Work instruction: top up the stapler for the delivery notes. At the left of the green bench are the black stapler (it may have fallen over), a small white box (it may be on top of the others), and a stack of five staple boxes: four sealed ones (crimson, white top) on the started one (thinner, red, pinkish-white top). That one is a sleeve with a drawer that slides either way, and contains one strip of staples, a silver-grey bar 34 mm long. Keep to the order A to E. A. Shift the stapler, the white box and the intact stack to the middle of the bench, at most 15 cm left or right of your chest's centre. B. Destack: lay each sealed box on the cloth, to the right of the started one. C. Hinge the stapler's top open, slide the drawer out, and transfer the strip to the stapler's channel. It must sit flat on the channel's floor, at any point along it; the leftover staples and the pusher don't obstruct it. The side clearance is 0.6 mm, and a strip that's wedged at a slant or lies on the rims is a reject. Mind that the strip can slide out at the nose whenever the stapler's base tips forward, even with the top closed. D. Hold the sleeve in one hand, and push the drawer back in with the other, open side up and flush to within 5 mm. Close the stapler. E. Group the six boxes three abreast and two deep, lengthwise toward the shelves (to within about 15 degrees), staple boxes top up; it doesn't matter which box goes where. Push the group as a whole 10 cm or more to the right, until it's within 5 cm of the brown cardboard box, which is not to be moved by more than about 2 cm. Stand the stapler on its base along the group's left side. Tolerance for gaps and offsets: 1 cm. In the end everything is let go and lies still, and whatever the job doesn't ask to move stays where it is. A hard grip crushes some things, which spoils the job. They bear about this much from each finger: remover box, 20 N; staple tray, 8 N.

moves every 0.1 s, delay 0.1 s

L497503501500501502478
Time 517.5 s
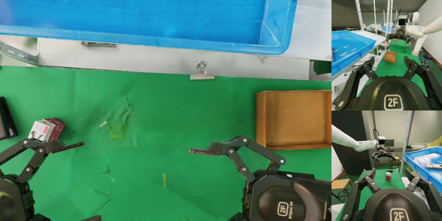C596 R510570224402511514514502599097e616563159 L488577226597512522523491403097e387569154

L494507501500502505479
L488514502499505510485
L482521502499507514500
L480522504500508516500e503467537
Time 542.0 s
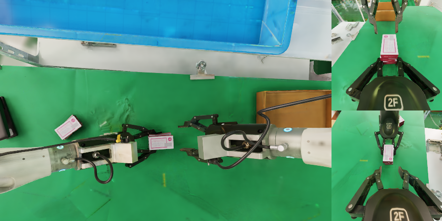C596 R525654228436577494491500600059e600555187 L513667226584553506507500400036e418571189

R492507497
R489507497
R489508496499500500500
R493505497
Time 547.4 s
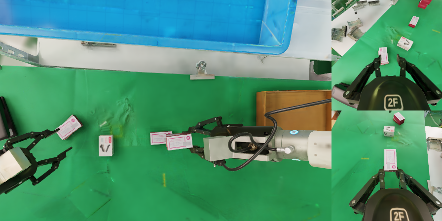C596 R529654227436577494492500600035e602554186 L447656230556574536555499417054e379536161

R501498501 L487504501499497502500
R501499501 L491504500499498501500
R500499502 L492504501500498501500
L493504499500498501500
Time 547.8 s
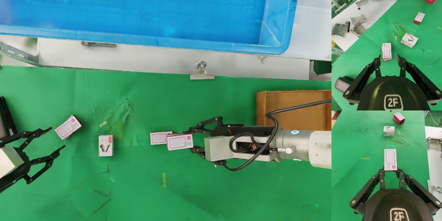C596 R529654228436577494492501600035e602554186 L442658230553576538559499419054e379536159

L492504500499498501500
L492504501499498501500
L494503501
L497502500
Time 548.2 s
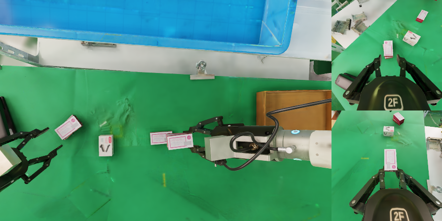C596 R529653228436577494492500600035e602554186 L440659230552576539560499420054e378536159

L498501500
L498501500
L498501500
L498501499
L498501499
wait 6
R504502500500500500504 L503501502
R507504499 L505502504
R513509499 L512503509500499500500
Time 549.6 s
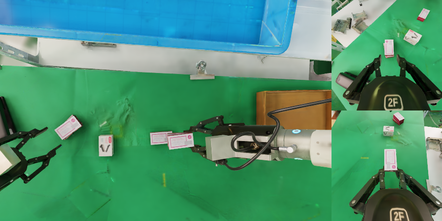C596 R530654228436577495492500600035e601555186 L440660231551577539561500421054e379537160

R518514498 L516504514
R516520497 L518507513
R511523497 L516511511
R505522497 L512514509
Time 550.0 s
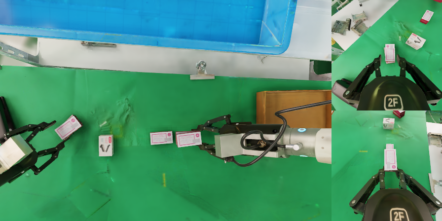C596 R537661229436577495491499600035e598557188 L445663236550577539562500421054e381539165

R502520497500501499500 L511514507
R499514498e501506496 L508510504
R502509499 L506505502
R502505499500501500514 L503502502500499500494
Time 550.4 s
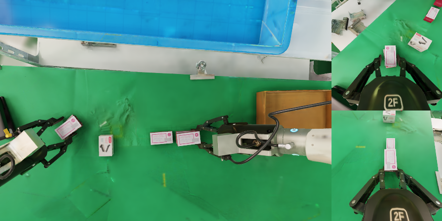C596 R537666228437577496492499600036e595560189 L447667237550577539561500421054e383543167

R500502497499500500508e503501497 L502500502500499500494
R502502498 L504499500500500499487
Re504500497 L503499501500500499487
Re506499495 L503499500500500500487
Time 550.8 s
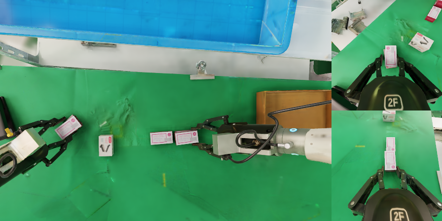C596 R537667228436577496492499600044e594561189 L447668238550577539562500422041e383544168

Re507499495 L502499501500500500487
R502501499e507499495 L502499500500500500487
Re507499495 L501500499500500500488
Re506500495 L501500499500500500494
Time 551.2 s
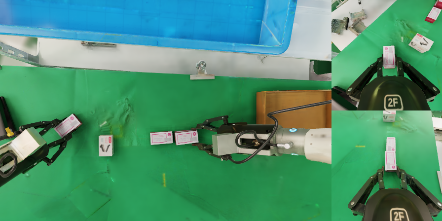C596 R537667228437577495492499600044e594561189 L448667238550577540562500422036e383543168

Re506500496 L500500500500500500494
R500496499e510497494 L500500500500500500494
R500492499e513494493 L500500500500500500504
R501484501501500499500e520488489
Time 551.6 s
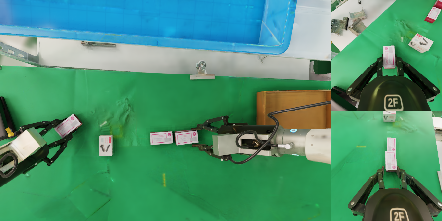C596 R537666228437577495492500600044e596560188 L448667238550577540562500422036e383543168

R499478501501500498500e524484487
R487484501501500494506
R474492501501500490506
R478496500502498493505
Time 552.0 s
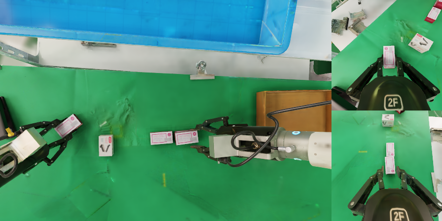C596 R533660227441581496494501600046e602554186 L448667238550577540562500422036e383543168

R484499502502498494500
R483503501501499493500
R478500502502498494500
R484501501501499495500
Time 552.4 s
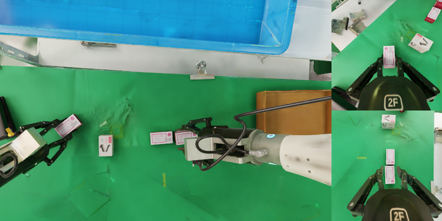C596 R525659227449586496494501600049e601550188 L448667238550577540562500422036e383543168

R487500501501498496500
R489500501501499497500
R491500501501499497500
R492500501
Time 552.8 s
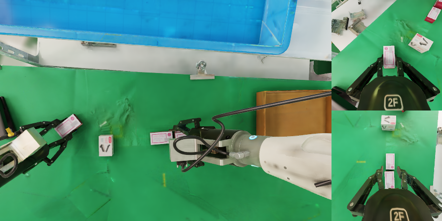C596 R520660227455589496493501600049e597548192 L448667238550577540562500422036e383543168

R492499502501499498500
R492500501
R492500501501499498500
R495500501
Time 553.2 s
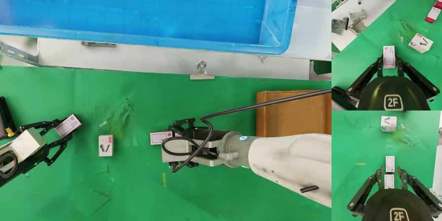C596 R517660227457590496493501600049e595548194 L448667238550577540562500422036e383543168

R497499502
hold
hold
R497504501 L500500500500500500490
R495508501500501500500
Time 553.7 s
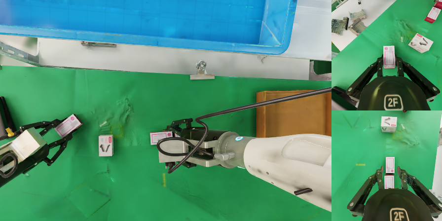C596 R516660227458591496492500600049e594548195 L448667238550577540562500422036e383543168

R492515499
R491520499
R493516499
R496510499
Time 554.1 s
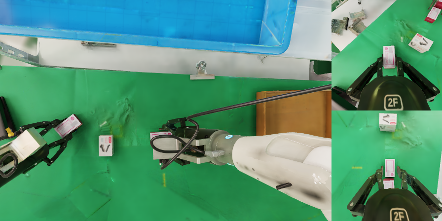C596 R513666227458591497493501600049e591551196 L448667238550577540562500422036e383543168

R498505500501500500492
R499502499501500499492
R500501499500500500484
R500500501500500500484
